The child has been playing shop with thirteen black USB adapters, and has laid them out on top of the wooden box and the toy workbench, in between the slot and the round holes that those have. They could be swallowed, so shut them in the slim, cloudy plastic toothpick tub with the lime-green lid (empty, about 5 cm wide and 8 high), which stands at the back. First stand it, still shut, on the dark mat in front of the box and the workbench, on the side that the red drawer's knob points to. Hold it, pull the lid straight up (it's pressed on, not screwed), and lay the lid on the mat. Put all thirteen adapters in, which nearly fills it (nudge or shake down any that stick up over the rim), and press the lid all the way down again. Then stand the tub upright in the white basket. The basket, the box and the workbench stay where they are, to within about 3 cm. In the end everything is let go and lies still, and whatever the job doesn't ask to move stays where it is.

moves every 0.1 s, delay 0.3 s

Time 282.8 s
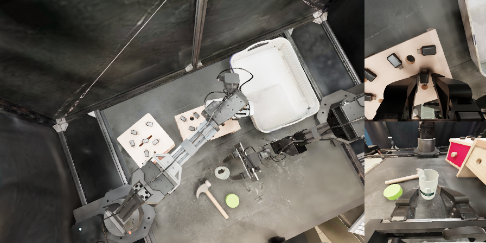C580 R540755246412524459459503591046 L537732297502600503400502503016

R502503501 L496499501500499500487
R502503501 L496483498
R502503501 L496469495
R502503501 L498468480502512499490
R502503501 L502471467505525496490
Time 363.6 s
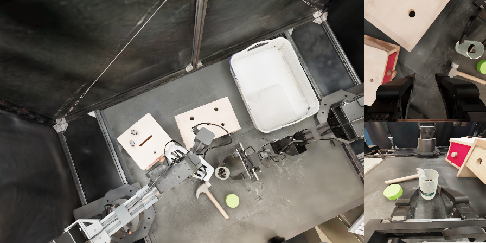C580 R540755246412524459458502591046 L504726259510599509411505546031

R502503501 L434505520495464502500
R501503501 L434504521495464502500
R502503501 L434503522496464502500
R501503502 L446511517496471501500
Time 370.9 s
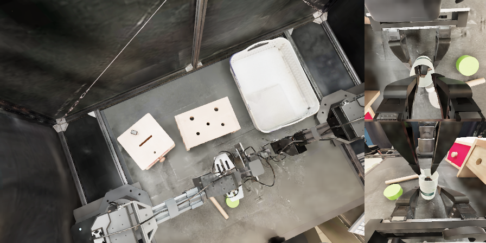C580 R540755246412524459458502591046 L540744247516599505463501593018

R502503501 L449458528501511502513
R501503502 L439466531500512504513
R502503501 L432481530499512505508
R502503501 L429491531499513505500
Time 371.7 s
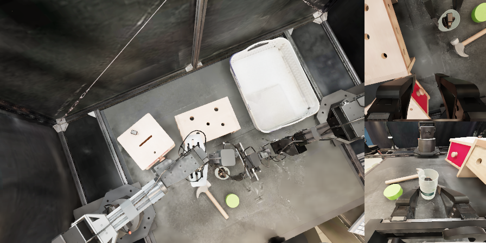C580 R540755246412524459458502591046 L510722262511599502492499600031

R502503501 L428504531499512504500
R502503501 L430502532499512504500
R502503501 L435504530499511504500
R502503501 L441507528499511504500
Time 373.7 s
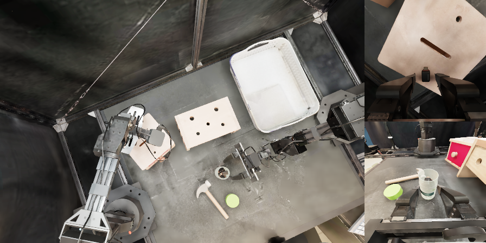C580 R540755246412524459458502591046 L460736284502600499528500596031

R502503501
R502503501
R502503501 L500500500
R502503501 L500501500
R502503501 L500501500500500500469
R502503501 L500500501500500500469
R502503501 L500500500500500500483
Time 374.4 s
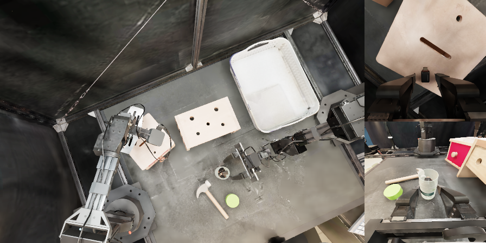C580 R540755246412524459458502591046 L460736284502600498528501596031

R502503501 L500500500500500500487
R502503501 L500500501500500500487
R502503501 L500500500500500500487
R502503501 L500484500
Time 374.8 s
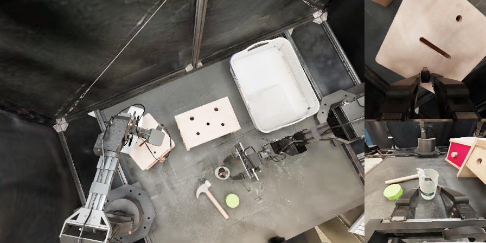C580 R540755246412524459458502591046 L460736284502600498528501596014

R502503501 L500469500
R502503501 L514460496501497499490
R502503501 L528458492503494498490
R502503501 L551471484503491497490
R502503501 L566483477503489496490
R502503501 L573491473502488495490
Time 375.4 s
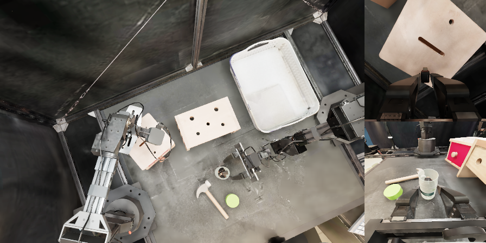C580 R540755246412524459458502591046 L463728281503600496522504597014

R502503501 L574495470502488495490
R502503501 L573497470502487495490
R502503501 L574497470502487495490
R502503501 L575498471501487495490
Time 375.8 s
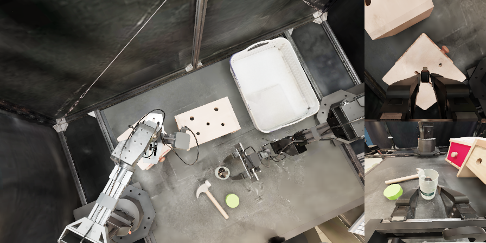C580 R540755246412524459458502591046 L482725274506600497507502600014

R502503501 L575497472502487495490
R502503501 L571503474502488495490
R502503501 L566507476502489494490
R502503501 L561513479502489494490
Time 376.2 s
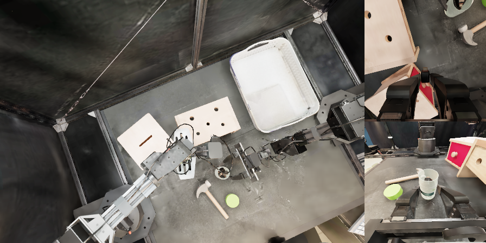C580 R540755246412524459458502591046 L506725263509600499486502599014

R502503501 L558516480502489495490
R502503501 L548518483502492495490
R502503501 L539517487502495496490
R502503501 L524516494503497496490
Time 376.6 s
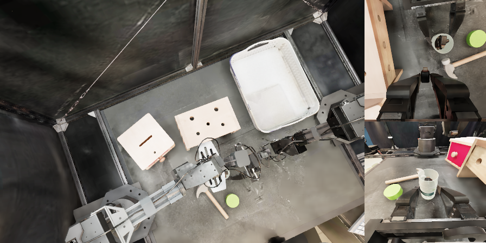C580 R540755246412524459458502591046 L527731254513599502470502595014

R502503501 L514516499502499497490
R502503501 L508514500502501498490
R502503501 L504515499
R502503501 L503508498
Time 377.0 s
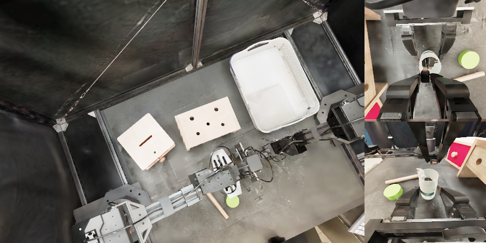C580 R540755246412524459458502591046 L537739250515599504462502593014

R502503501 L502502498
R502503501 L502498498
R502503501 L502498498
R502503501 L502498498
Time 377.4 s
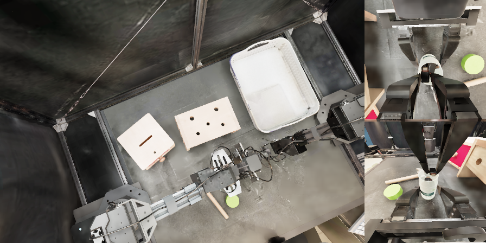C580 R540755246412524459458502591046 L538744251515599504462502593014

R502503501 L502498498
R502503501 L502498499
R502503501 L502498499
R502503501 L501498500
R502503501 L501498500
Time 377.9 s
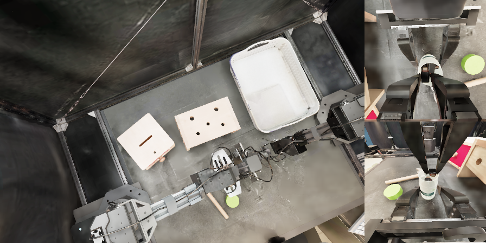C580 R540755246412524459458502591046 L539744250515599505463502593014

R502503501 L501497500
R502503501 L501498500
R502503501 L500498500
R502503501 L500498500
R502503501
R502503501
R502503501
R502503501
R502503501
R501503501
R501503501
R501503502 L500500500500500500514
R501503501 L500500500500500500505
R502503501
R502503501
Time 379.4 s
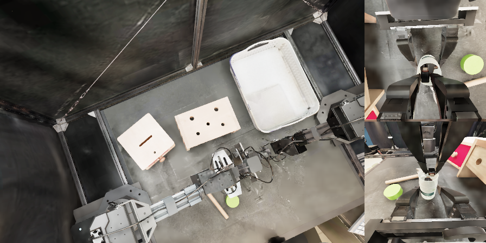C580 R540755246412524459458503591046 L539743250516599505463501593014

R501503502
R502503501
R502503501
R502503501 L502485497500500499500
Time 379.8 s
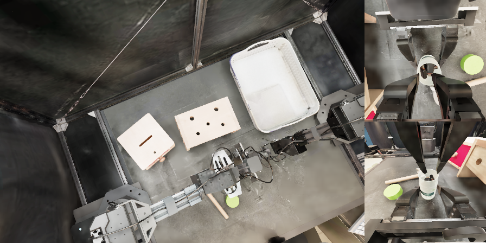C580 R540755246412524459458503591046 L539743250516599505463501593018

R502503501 L505470493500501499500
R502503501 L515474470501509496540
R502503501 L523487449502516493540
R502503501 L529501435502521491528
R502503501 L529510432502522491509
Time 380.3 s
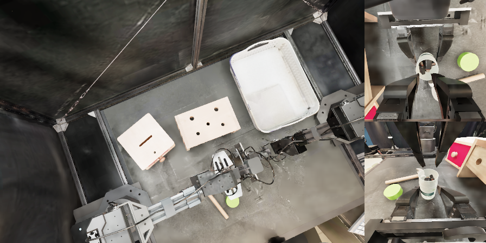C580 R540755246412524459458503591046 L539739248516599505464502593025

R502503501 L520527452502515494500
R502503501 L512541470501508497500
R502503501 L504552490
R502503501 L501553499
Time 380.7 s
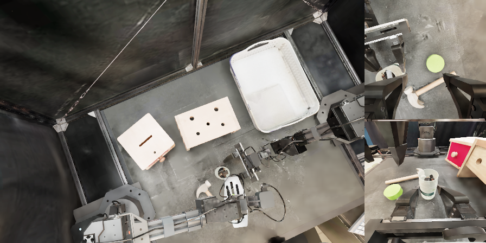C580 R540755246412524459458503591046 L549738227527596502487502599059

R502503501 L499544501
R502503501 L499535501
R502503501 L500529502
R502503501 L500527503
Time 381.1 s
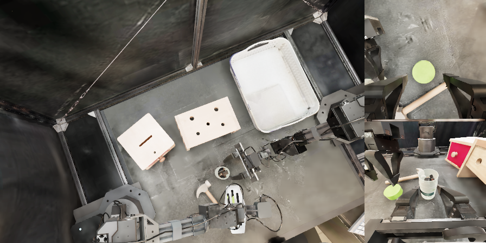C580 R540755246412524459458503591046 L551752221530595501492501600059

R502503501 L499520503
R502503501 L498513503
R502503501 L497509503
R502503501 L497508503
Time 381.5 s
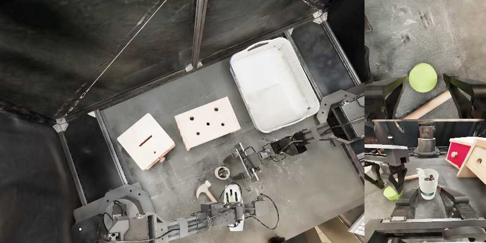C580 R540755246412524459458503591046 L552760221530595501492501600059

R501503501 L497507503
R502503501 L498505502
R501503501 L499503502
R502503501 L499502501
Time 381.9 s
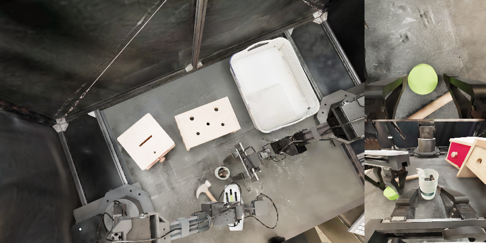C580 R540755246412524459458503591046 L552762221530596501492501600059

R502503501
R501503501
R502503501
R502503501 L500500500500500499460
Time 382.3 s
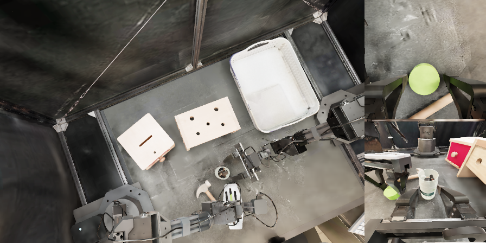C580 R540755246412524459458503591046 L551763222529596501491501600059

R501503501 L500500500500500499460
R502503501 L500500500500500500460
R501503501 L500499500500499500460
R502503501 L500499500500499500460
R502503501 L499484500
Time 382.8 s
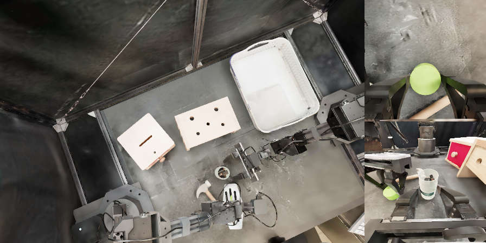C580 R540755246412524459458503591046 L551763222529596501491501600049

R502503501 L499468500
R502503501 L501446501
R502503501 L506431502500500497490
R502503501 L498437515501495493490
